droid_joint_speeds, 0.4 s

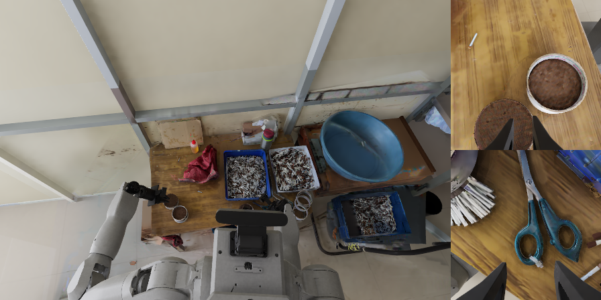R joints 17 -1 2 116 79 -45 89, 378 -171 44, 16 18 -97, 75 -67 0, 37. L joints -18 55 3 -99 7 -3 78, 394 382 122, 0 -68 -74, -100 0 0, 15. Camera -17 54 1432, 49 2 -87, 5 -100 0

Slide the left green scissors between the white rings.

[0.01, 0.09, -0.04, -0.11, -0.04, 0.09, -0.15, 0.57, 0.00, 0.00, 0.00, 0.00, 0.00, 0.00, 0.00, 0.82]
